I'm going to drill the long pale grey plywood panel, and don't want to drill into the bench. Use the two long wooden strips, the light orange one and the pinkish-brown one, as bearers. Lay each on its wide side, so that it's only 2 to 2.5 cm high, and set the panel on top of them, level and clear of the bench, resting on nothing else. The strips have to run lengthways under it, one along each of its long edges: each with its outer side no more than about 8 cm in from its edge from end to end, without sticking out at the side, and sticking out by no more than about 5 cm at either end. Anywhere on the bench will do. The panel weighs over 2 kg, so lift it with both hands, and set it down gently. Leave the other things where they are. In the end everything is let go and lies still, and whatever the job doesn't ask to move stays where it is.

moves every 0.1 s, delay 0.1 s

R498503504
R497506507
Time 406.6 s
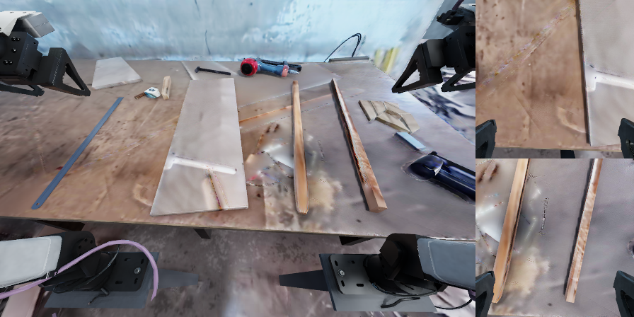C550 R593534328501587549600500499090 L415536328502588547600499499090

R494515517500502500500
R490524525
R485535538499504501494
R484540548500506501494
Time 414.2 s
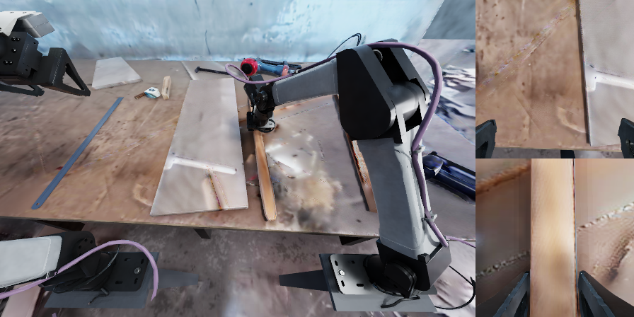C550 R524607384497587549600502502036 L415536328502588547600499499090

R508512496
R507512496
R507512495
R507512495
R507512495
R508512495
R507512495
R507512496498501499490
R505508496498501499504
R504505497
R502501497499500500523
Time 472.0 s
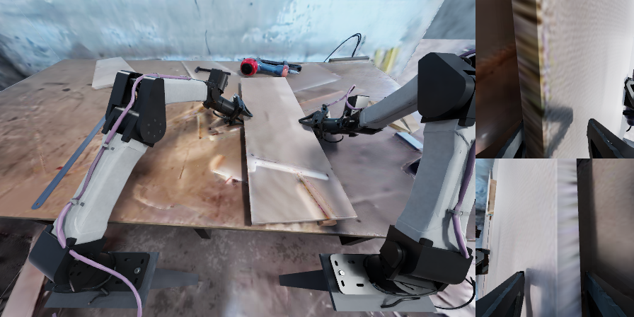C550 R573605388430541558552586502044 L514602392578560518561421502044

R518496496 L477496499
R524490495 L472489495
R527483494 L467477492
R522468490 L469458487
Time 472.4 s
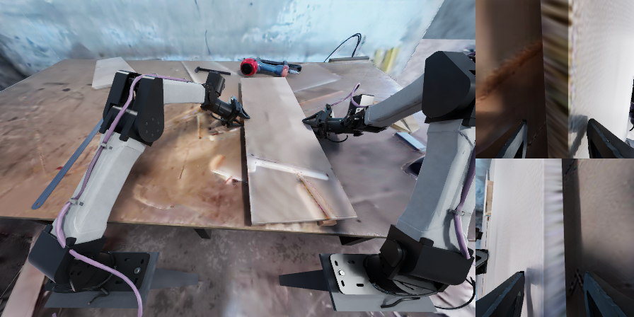C550 R579605388431543558552585499044 L509604393578560519561421501043

R517454487503497500500 L473445482
R514439485504496500500 L477440477
R514426487507496499500 L479441473497501500500
R511434490507496499505 L482457473495501500504
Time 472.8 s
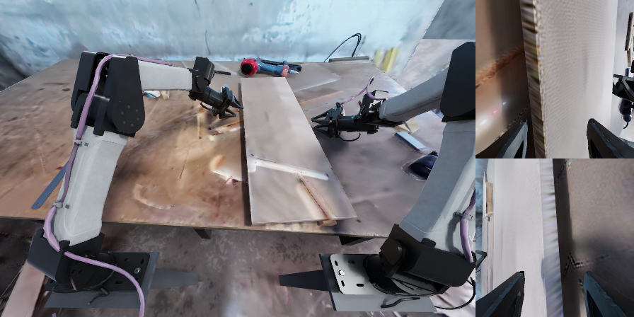C550 R586596384431545557552585496044 L503587391578558522560420497043

R507449489506497500505 L482473475493501501500
R501469490504497501500 L485491479492501502500
R498480491503497501500 L487501482491500502500
R498482494504497500500 L489502484492500501500
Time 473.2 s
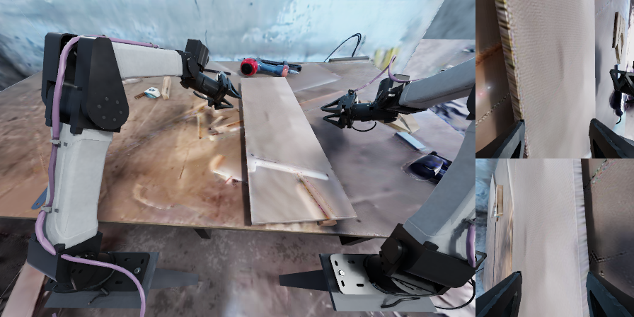C550 R588588383431544557552585498048 L501579389578558522560420496047

R499481496505498500500 L490501486493500501500
R499480497506498500500 L491500486494500501500
R499480498506498500500 L491500486494500501500
R499480498506498500500 L491500487494500501500
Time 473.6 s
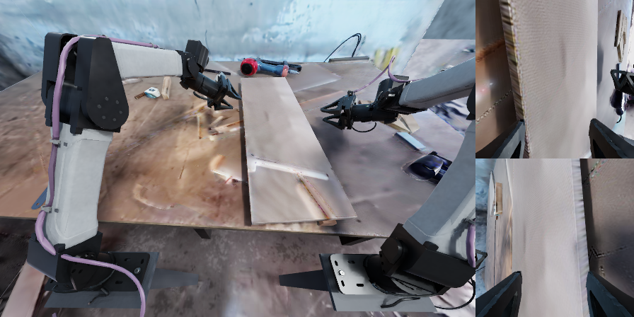C550 R587588382430544556552585497048 L501580388578559521561420497047

R499480498506498500500 L491499487494500501500
R499480498506498500500 L491499487494500500500
R499480498506498500500 L491499487494500500500
R500481498506498499500 L491499487494500500500
R500485498504499499500 L491499488495500500500
R500494498 L491498488495500500500
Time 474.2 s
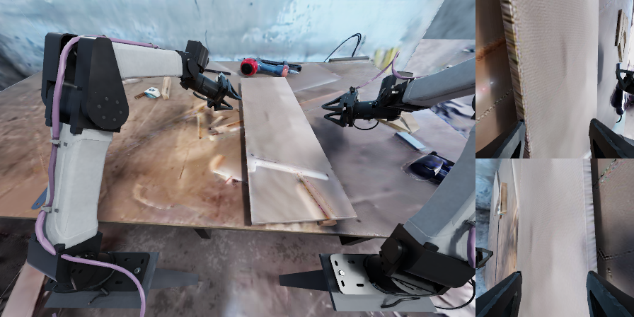C550 R587583382430542558553585503048 L501580388578559521561421497047

R500501498 L491498488495500500500
R500503498 L491497488495500500500
R500503498 L491497488495500500500
R500503498 L491497488495500500500
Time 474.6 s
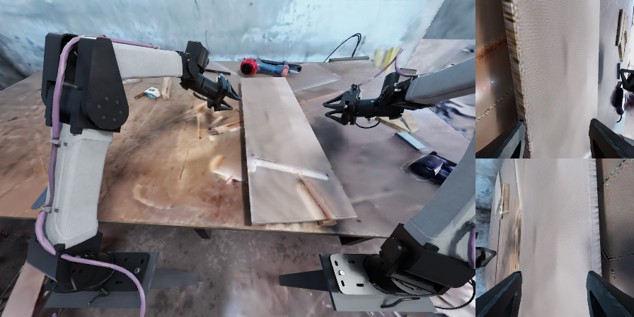C550 R587582382430542558553585503048 L501581388578559521561421498047

R500503498 L491497488495500500500
R500503498 L491497488495500500500
R500503498 L492496490496500500500
R500503498 L496494494
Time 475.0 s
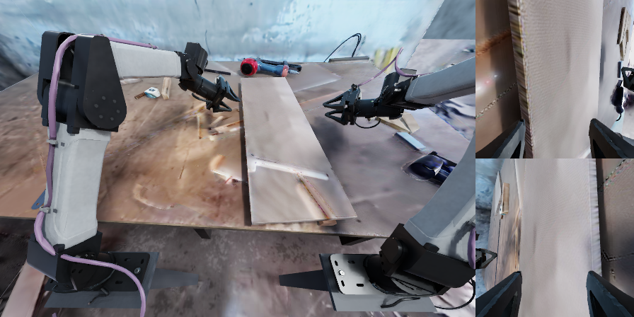C550 R587582382430542558553585503048 L499581386578560520561421500047

R500503498 L499495496
R500503498 L500498497
R500503498 L500499497
R500502499 L501499498
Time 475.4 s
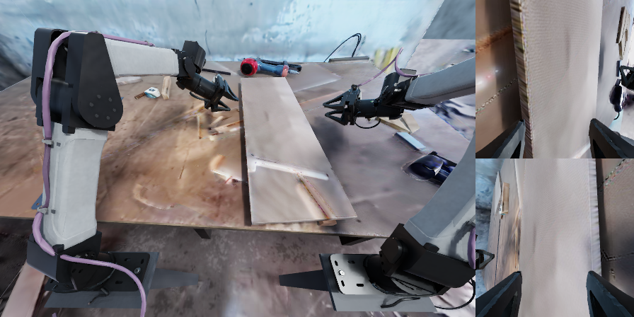C550 R587583382430542557553585502048 L499580386578560519561421501047

L501499498
L500499498
L500499498
L501499498
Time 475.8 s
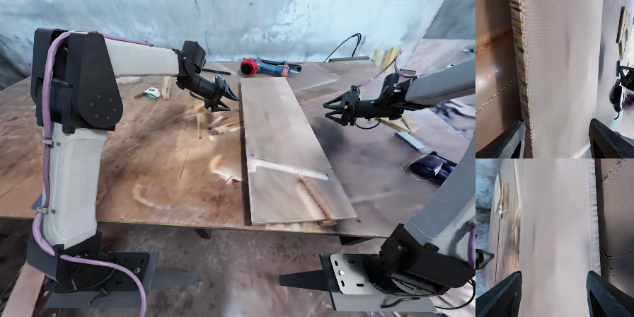C550 R587583382430542557553585502048 L499580386578560519561421501047

L501499498
L500499498
L500499498
L501499498
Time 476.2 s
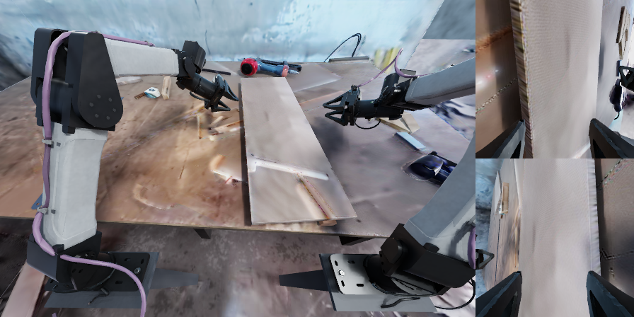C550 R587583382430542557553585502048 L499580386578560519561421501047

L501499498
L500499498
L500499498
L501499498
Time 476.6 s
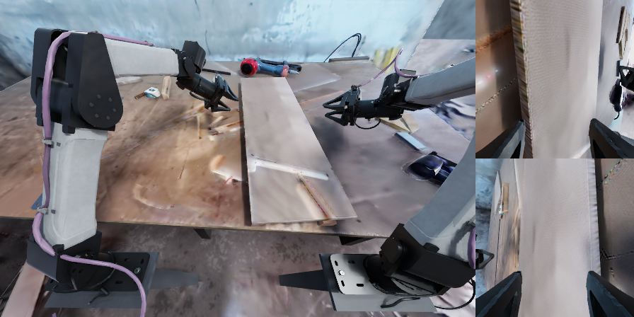C550 R587583382430542557553585502048 L499580386578560519561421501047

L500499498
done
